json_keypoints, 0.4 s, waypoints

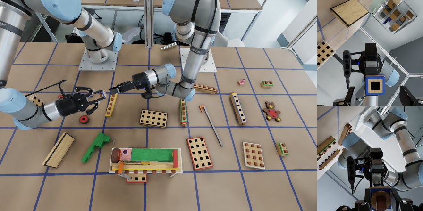R 488 -204 241, -43 90 -1, -64 -30 70, 31. L 473 -161 246, 44 -90 0, 63 31 71, 66. Camera 869 24 809, -50 5 -87, 2 100 4
{"right": {"points": [540.2, -311.8, 241.8, 504.8, -195.9, 222.8, 472.2, -211.1, 258.4]}, "left": {"points": [421.0, -53.2, 245.7, 500.6, -147.8, 276.4, 446.3, -174.4, 215.7]}}

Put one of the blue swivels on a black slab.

{"right": {"points": [540.2, -311.9, 241.5, 494.9, -200.6, 233.4, 482.1, -206.6, 247.5]}, "left": {"points": [430.9, -74.9, 243.5, 510.4, -169.7, 273.7, 456.1, -196.0, 213.5]}}
